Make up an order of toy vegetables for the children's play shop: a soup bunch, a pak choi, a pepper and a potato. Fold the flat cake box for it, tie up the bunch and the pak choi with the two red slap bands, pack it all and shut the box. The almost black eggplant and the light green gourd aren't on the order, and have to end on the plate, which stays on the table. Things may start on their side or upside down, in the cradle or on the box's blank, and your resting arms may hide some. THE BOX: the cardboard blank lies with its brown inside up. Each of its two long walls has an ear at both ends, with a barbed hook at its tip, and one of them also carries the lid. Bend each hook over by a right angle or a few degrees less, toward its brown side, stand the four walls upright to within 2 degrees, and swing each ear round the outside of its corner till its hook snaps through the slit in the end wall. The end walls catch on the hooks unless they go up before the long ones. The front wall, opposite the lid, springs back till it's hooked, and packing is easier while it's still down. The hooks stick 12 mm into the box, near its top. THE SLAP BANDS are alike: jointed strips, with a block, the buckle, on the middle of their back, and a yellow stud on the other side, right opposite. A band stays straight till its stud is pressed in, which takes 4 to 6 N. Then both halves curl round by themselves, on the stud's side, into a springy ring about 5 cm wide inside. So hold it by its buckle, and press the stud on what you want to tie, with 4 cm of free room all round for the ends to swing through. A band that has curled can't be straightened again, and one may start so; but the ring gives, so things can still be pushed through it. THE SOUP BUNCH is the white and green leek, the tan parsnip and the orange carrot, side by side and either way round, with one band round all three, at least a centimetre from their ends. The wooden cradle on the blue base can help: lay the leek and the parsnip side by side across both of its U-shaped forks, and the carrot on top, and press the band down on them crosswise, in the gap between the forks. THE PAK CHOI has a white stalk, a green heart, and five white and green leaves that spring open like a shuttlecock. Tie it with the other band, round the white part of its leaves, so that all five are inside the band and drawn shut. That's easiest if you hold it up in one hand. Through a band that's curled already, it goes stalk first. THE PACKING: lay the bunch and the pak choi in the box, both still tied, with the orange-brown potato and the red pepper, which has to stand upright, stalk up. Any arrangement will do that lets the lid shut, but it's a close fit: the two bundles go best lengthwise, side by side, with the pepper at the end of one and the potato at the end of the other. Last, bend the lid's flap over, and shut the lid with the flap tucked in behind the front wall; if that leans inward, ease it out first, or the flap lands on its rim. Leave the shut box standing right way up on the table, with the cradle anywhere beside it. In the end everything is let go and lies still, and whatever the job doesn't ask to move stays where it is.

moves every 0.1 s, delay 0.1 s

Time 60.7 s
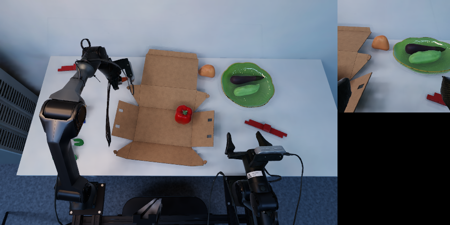C569 R572672296495525597600500505100 L448698363512598513470492595021

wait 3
L489497497
L479493494500501502490
L462488488500502503490
L446484483501501505490
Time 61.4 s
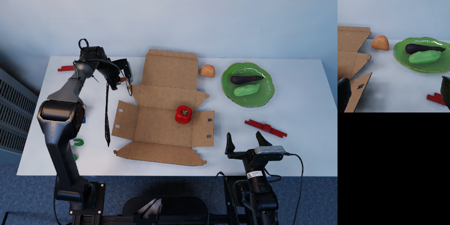C569 R572672296495525597600500505100 L444696361512598513472491596021

L435481475501502506490
L431480469501503507490
L432480462500504507490
L434482458500504506490
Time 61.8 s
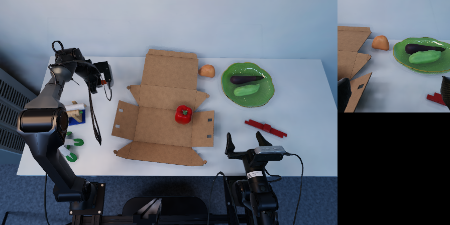C569 R572672296495525597600500505100 L423689352506599515475488596021

L438483451499504506490
L442485446498505506490
L451491446497505505490
L459496447496504504490
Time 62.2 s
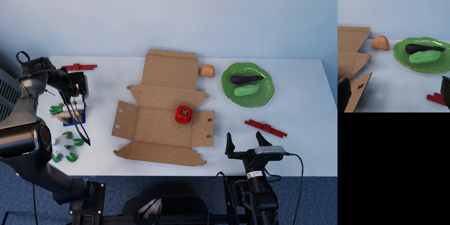C569 R572672296495525597600500505100 L405683336501599515480486597021

L474511463493503501490
L485523478490502499490
L493525490490501498490
L497525493491500498490
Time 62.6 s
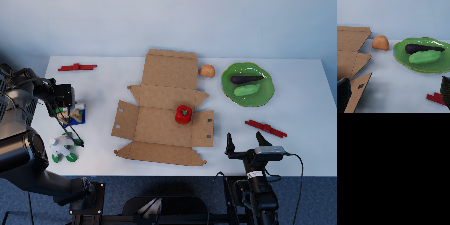C569 R572672296495525597600500505100 L398686327502600508483492598021

L498521495493500498490
L498517496494500498490
L498512497495500499490
L498508498496500499490
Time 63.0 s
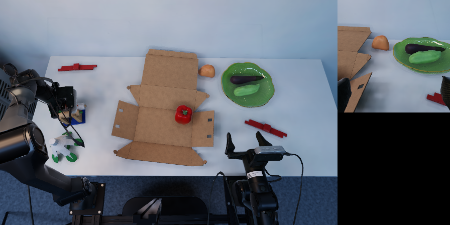C569 R572672296495525597600500505100 L398691326504600503483497598021

L498505498497500500524
L498504498498500500524
L498503499498500500520
L497503499
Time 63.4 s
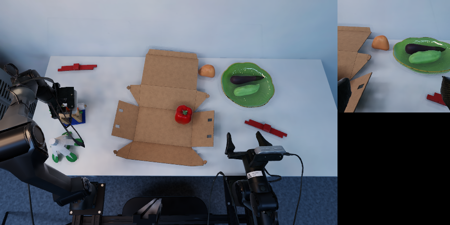C569 R572672296495525597600500505100 L399691326504600503483498599044

L497503499
L497503498
L498503498
L498503498
L497503499
L497503499
L497503498
L498503498
L498503499
L498503499
L497503498
L497503498
L497503499
L498503499
L498503498
L497503498
L497503498
L498504499
L498503499
L498503499
L497503498
L497503498
L497504498
L498504498
L498503498
L497503499
L497503498
L497503498
L497491499501499501500
L497478499504499502500
L495466507507500503500
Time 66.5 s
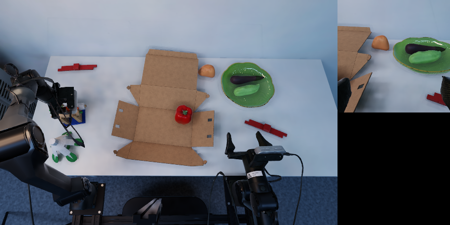C569 R572672296495525597600500505100 L399689326503600504483496598044

L492460516509500504500
L487472540509501504505
L484486559508501503505
L484502574507502503508
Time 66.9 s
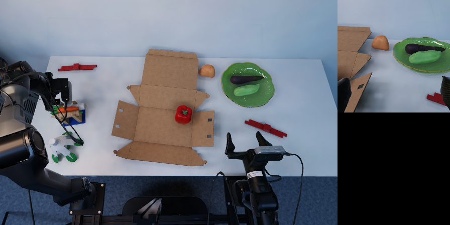C569 R572672296495525597600500505100 L395678337499599517484483597048

L488513579505503502505
L492520580506503502508
L495524580506503502506
L498528573507502502507
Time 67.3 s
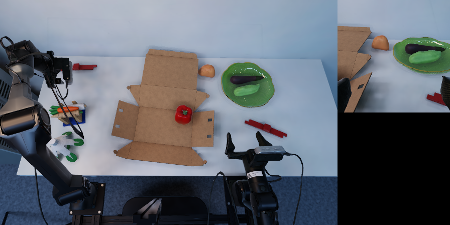C569 R572672296495525597600500505100 L391683365497597525490475596058

L501530566506502502505
L502527549505502501505
L503523535503501501500
L501515517
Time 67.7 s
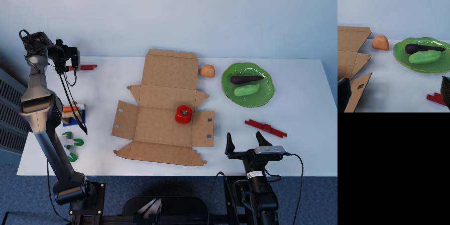C569 R572672296495525597600500505100 L391692383496595532494468594064

L500508507
L499504502
L499502501
L499503500
